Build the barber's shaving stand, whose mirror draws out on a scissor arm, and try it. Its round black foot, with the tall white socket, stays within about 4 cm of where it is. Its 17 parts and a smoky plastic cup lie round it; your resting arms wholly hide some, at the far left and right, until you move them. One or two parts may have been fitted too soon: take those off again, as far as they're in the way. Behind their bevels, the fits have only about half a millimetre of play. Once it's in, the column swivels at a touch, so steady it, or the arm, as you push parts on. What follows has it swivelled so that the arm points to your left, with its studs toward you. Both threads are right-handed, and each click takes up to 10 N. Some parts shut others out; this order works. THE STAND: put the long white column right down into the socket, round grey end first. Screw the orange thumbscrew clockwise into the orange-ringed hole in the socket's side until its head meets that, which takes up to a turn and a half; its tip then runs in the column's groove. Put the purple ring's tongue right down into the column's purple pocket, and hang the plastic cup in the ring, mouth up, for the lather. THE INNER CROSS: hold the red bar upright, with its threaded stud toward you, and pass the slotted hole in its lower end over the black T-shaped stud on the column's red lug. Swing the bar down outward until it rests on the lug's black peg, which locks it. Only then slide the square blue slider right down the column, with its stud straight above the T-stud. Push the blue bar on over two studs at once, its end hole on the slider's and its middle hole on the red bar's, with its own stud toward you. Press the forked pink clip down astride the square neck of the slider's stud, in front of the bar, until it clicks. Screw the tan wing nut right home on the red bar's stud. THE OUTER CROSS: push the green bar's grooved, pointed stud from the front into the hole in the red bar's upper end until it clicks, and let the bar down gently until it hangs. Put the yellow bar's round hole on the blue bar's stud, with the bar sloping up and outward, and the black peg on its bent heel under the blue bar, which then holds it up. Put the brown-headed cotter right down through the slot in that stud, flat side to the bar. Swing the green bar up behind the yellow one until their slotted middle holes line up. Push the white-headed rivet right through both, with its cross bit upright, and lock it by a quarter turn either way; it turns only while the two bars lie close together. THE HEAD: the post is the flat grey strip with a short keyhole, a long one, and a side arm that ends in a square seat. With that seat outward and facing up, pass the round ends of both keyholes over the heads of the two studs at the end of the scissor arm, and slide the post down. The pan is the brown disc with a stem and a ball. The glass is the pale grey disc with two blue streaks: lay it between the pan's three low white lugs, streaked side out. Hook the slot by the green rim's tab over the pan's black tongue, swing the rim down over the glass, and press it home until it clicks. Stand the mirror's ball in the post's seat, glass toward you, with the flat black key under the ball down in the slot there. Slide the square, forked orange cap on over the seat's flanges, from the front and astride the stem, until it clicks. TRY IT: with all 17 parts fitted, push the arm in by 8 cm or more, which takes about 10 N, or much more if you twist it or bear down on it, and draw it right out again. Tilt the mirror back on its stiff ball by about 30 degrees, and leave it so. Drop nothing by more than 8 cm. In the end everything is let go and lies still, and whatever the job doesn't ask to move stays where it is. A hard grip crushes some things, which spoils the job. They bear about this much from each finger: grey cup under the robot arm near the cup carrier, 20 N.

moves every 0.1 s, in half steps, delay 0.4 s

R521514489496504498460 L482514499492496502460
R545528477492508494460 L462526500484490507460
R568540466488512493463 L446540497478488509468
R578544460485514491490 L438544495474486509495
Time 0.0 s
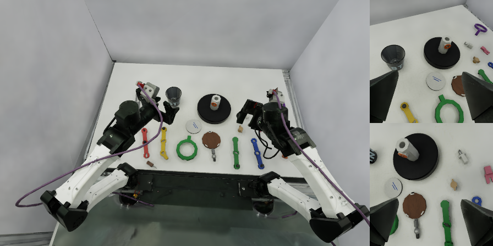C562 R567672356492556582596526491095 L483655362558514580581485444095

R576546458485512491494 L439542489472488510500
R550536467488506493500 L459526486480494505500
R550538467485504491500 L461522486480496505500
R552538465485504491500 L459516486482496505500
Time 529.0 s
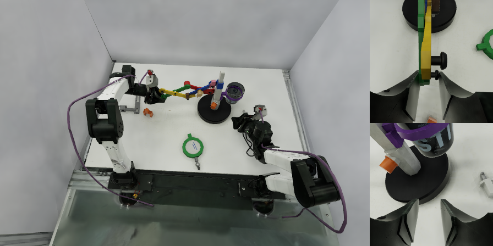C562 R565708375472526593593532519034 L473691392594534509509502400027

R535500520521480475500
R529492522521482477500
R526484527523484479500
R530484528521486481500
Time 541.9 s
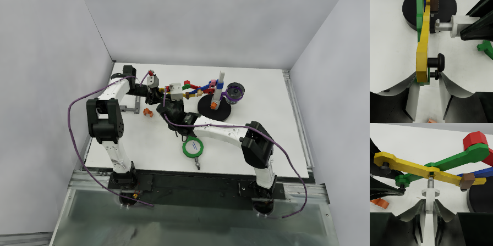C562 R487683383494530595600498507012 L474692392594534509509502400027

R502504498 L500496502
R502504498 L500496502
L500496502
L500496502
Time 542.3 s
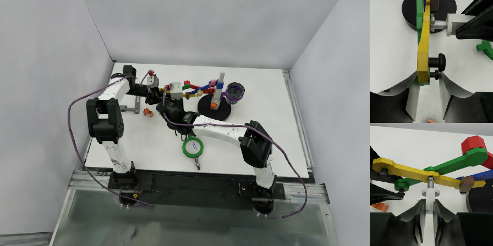C562 R487683384495529596600498506012 L474692392594534509509502400027

L500496502
L502496502
L500496502
hold
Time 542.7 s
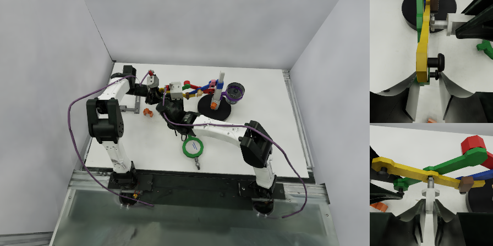C562 R487683384495529596600497506012 L474692392594534509509502400027

hold
L502496502
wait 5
R498500498
R498502494500498502490
R498502494
R498502494
R498502494
R498502496
R498502496
R498500496
R498498496
R498496498
R498494500
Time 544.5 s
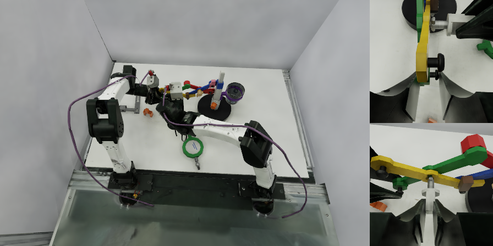C562 R487683384495530595600497506012 L474692392593534509509502400027

R500494500
R498492498
R498494498
R500494498
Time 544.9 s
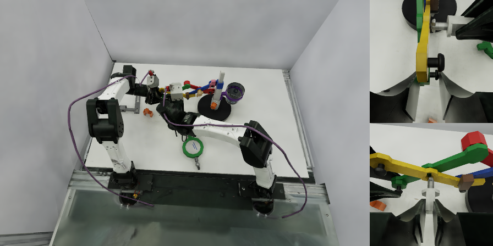C562 R488684384496530595600497506012 L474692392593534509509502400027

R500494500
R500494500
R500494500
R500494498
R500494498
R500494498
R500494500
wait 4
R500498498
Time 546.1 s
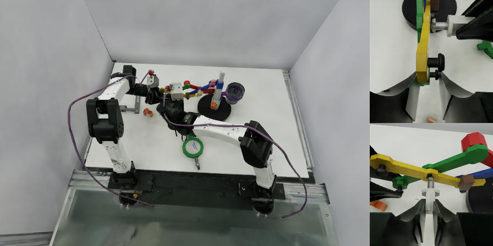C562 R487684384495530595600498506012 L474692392593534509509502400027

R498498496
R498498496
hold
R498498498
hold
R498498498
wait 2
R500496500
R500494502
R500494502
R498494502
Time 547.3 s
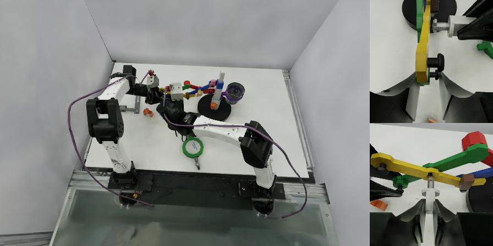C562 R487684384495530595600497506012 L474692392593534509509502400027

R498494502
R500496502
hold
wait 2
R502496500500500502490 L498498500
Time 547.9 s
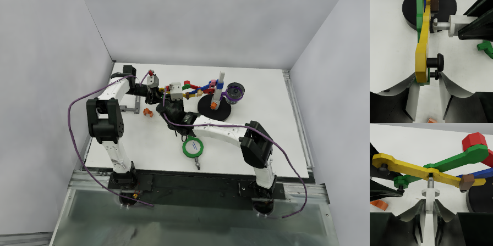C562 R487683384495530595600498506012 L474692392593534509509502400027

R502492500 L498496500
R502484500502500506490
R502474498504500508490
R502476498504500508490
R502484502502500506490
R500496506
R500508508500500500490
R501512510
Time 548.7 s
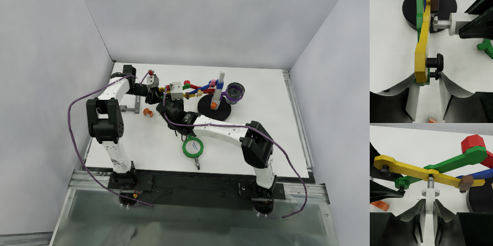C562 R487682384494529595600499506012 L474692393593534509509502400027

R499516512498498498490
R497518512498498496490
R497522514
R497526516498498494490
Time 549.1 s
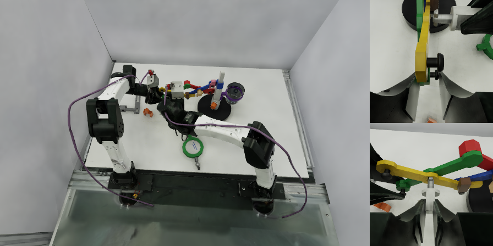C562 R487680384494528596600500506012 L474692392593534509509502400027

R497526516498498494490
R497524516498498494490
R497524516
R497524516498498494490
R497526516
R497524516
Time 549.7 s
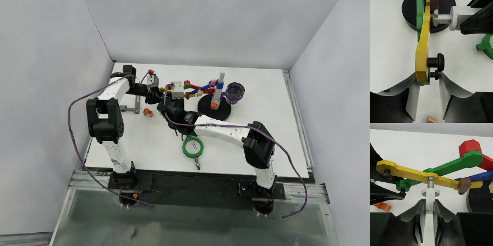C562 R487680384494528596600500506012 L474692392593534509509502400027

R497524514
R497524510
R496516506
R498508504
R500500502
hold
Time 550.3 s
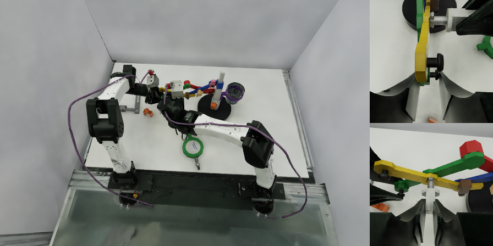C562 R487682385494529595600498507012 L474692393593534509509502400027

hold
R502496500
R502494502
R502494502
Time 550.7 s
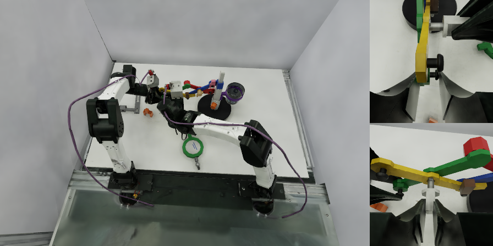C562 R487683386494530595600498507012 L474692393593534509509502400027

R502494502
R502496500
R502496500
R502496500
R502496500
R502496500
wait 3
R504500502
R504498504
R504498508
R505498510
R502500508
R502502506
R502502504
R502502504
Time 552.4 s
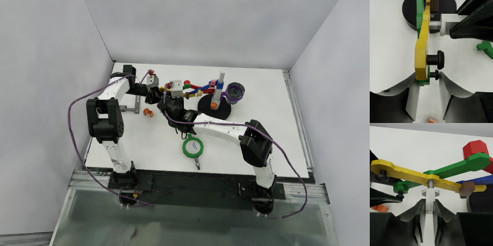C562 R487682387494529595600498507012 L474692392594534509509502400027

R502502504
R502502504
R502502504
R502502504
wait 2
R502502508
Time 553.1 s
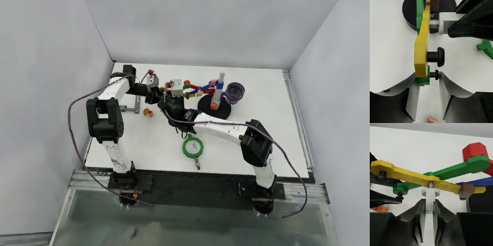C562 R487682387493530595600498508012 L474692393594534509509502400027

R501502512
R501500516
R501500518
R503498520500502502490
R505496518502504504490
R507496514
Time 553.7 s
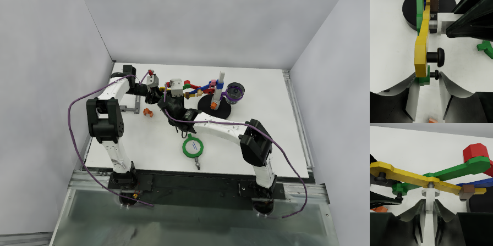C562 R487683388493530595600498508012 L474692393594534509509502400027

R507496510
R507496510
R507496510
R507496510
